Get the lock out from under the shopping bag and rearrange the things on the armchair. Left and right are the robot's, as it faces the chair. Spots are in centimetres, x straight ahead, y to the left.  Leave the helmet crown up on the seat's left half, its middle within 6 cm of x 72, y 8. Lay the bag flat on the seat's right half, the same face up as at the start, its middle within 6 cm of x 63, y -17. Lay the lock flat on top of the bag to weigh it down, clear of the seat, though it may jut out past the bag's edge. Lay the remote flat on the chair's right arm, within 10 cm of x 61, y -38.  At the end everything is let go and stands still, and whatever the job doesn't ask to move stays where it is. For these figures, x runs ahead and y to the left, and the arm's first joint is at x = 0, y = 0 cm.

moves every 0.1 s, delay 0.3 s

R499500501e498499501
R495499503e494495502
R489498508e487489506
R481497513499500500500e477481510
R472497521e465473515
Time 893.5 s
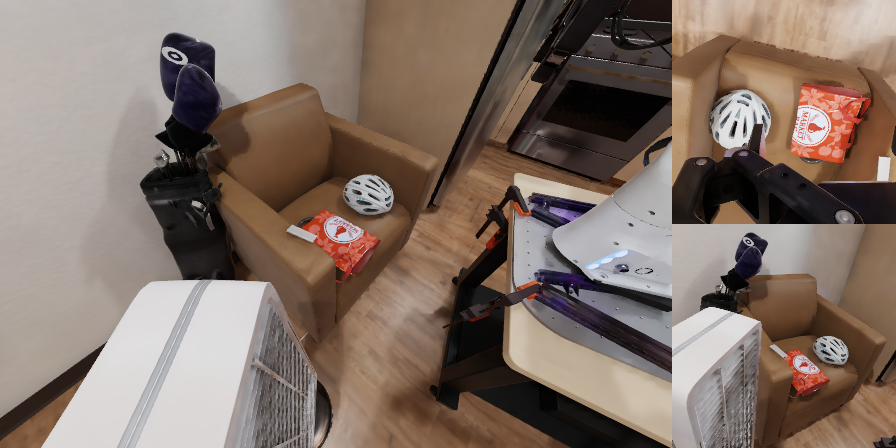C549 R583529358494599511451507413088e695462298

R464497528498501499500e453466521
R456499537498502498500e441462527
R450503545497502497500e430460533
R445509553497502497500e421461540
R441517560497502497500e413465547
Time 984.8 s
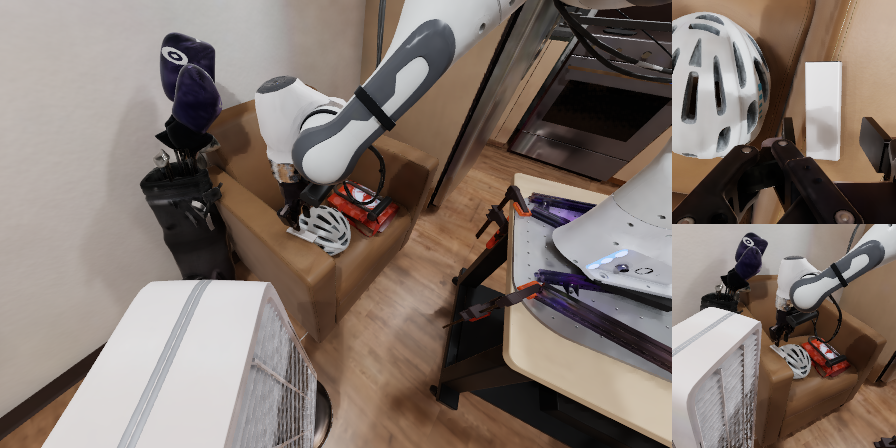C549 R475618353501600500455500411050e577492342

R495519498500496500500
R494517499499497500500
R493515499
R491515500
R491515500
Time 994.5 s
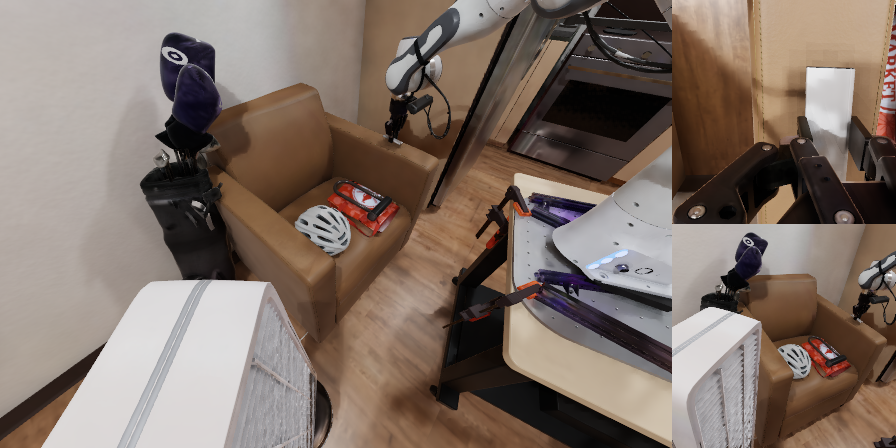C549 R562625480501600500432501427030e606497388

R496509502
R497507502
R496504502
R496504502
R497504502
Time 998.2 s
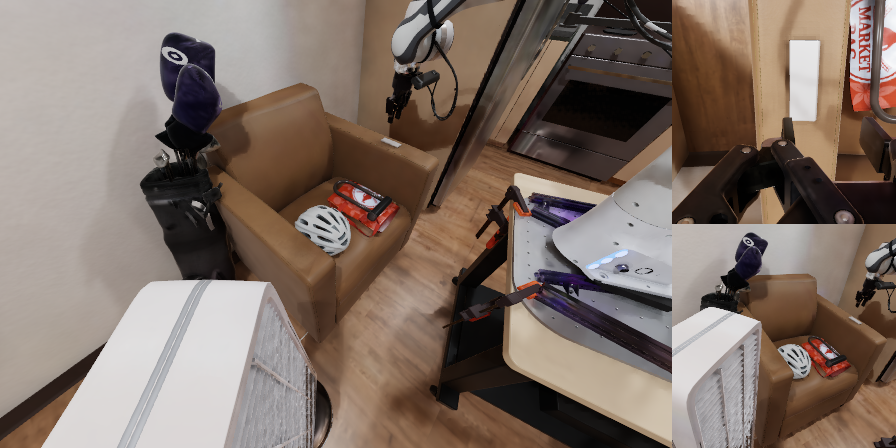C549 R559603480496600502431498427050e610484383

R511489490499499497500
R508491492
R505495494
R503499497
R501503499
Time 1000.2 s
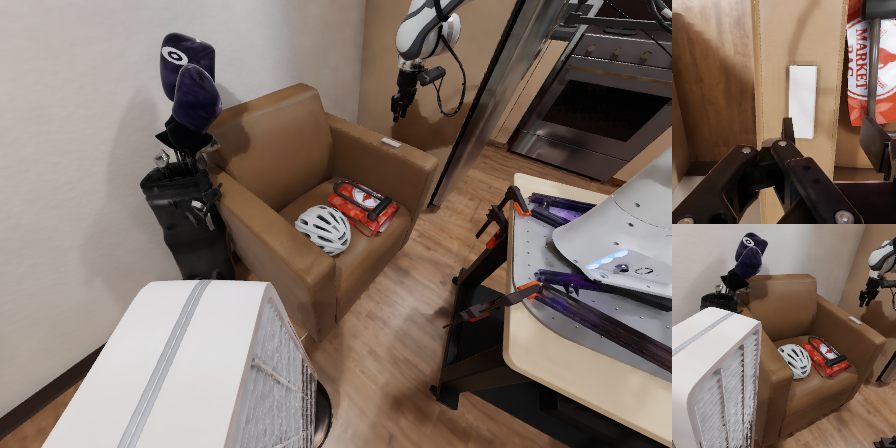C549 R563600476499600500432500427050e611479380

hold
hold
hold
hold
hold
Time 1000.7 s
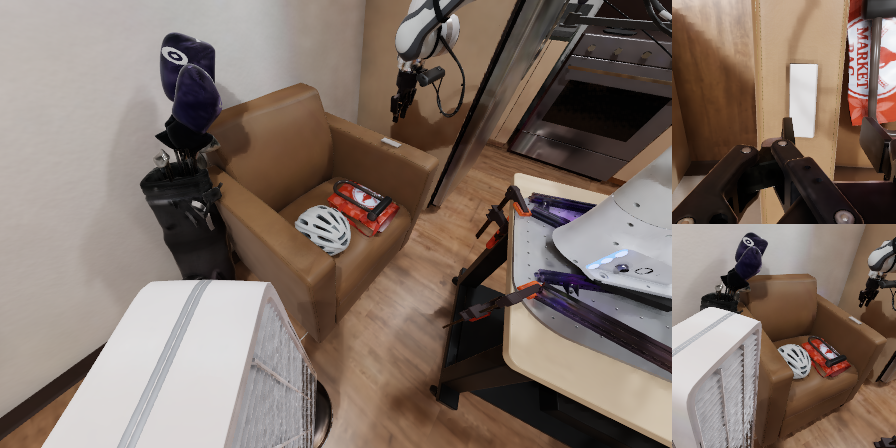C549 R562600476499600501432500427050e610480381

done
